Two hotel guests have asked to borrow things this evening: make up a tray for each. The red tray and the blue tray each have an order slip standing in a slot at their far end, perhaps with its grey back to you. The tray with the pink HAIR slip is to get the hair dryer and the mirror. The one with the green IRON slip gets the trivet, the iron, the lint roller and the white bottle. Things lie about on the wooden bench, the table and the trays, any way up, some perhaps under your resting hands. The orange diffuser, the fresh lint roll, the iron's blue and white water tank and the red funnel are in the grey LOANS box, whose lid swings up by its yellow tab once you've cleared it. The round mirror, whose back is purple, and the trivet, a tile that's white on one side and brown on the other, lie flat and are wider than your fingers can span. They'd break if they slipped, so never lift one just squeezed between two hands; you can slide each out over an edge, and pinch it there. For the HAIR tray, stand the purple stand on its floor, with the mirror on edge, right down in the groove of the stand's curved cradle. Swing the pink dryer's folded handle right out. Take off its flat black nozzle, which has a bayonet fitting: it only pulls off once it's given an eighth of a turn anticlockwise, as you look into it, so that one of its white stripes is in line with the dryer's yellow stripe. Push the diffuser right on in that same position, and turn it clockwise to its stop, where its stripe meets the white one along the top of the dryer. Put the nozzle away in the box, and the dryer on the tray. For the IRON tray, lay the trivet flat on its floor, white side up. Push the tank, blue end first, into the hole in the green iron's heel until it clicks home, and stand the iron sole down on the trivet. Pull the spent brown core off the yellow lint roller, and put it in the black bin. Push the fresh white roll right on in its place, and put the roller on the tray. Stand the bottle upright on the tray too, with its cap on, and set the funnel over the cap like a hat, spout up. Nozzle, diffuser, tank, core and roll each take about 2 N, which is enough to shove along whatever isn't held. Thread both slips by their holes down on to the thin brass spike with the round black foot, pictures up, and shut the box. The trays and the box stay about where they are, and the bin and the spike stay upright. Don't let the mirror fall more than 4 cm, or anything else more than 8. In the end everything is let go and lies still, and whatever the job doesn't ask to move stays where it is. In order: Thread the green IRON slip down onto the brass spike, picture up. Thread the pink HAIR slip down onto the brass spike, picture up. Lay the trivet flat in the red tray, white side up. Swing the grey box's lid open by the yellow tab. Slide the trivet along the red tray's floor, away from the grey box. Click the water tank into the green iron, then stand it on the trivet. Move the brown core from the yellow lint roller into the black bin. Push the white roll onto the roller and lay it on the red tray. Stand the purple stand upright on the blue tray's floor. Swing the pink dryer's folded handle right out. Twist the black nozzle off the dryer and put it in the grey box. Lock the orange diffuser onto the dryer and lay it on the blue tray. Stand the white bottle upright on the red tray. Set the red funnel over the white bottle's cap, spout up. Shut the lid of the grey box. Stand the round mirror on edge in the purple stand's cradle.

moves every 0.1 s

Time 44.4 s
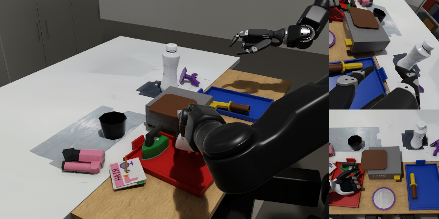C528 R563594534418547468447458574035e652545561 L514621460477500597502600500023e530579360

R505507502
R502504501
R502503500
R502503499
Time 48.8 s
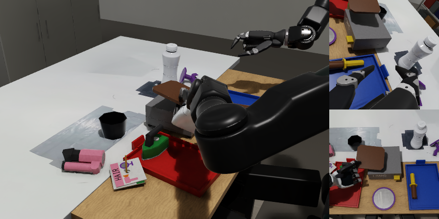C528 R564595535418548468447459574035e653545561 L513606464481498598474596497007e527571363

L505491484496503518498
L506492484495503518498
L506492485495503518498
L506493485495503518498
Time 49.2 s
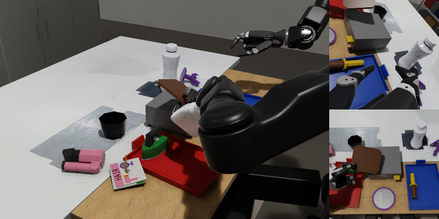C528 R564595535418548468447459574035e653545561 L515602458485499599449586494007e527568358

L505493485496503518498
L505494485496503518498
L505496485495503518498
L505498485495502518498
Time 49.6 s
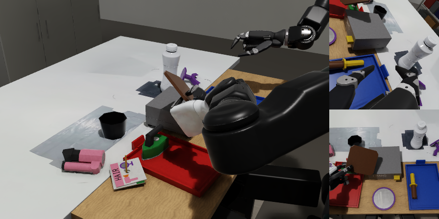C528 R564595535418548468447459574035e653545561 L516598454490499599427568493007e528566355

L505499485494502517498
L506501485494503517498
L505501485494503518498
L504503485494502517498
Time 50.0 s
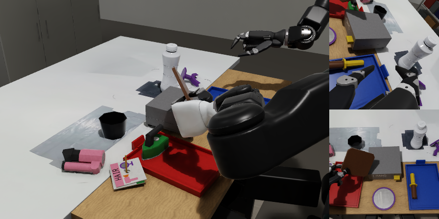C528 R564595535418548468447459574035e653545561 L517596449493503600411545493007e530565351

L504504485493502517498
L504506485493503517498
L504507485494503517498
L503508485494502517498
